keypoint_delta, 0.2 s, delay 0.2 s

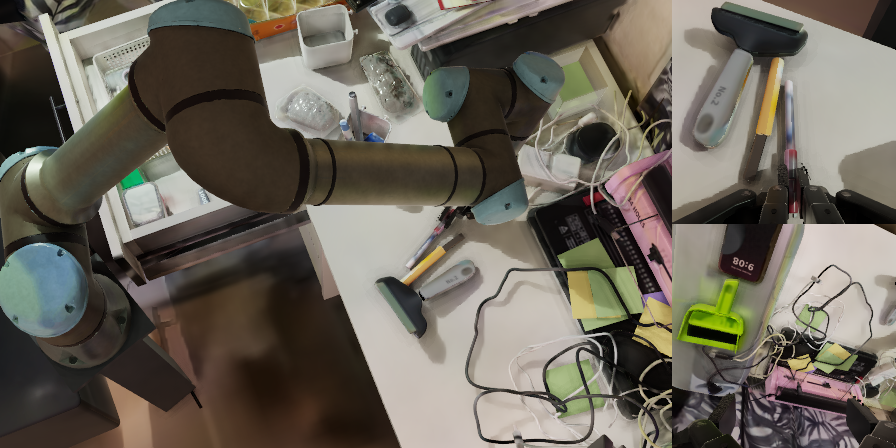R 326 938 26, 35 88 32, -65 -1 76, 88. L 186 1351 465, -32 87 -38, -76 0 65, 9. Camera 1371, 0 95 32, 100 0 0

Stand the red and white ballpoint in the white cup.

L501500502506499492492499504
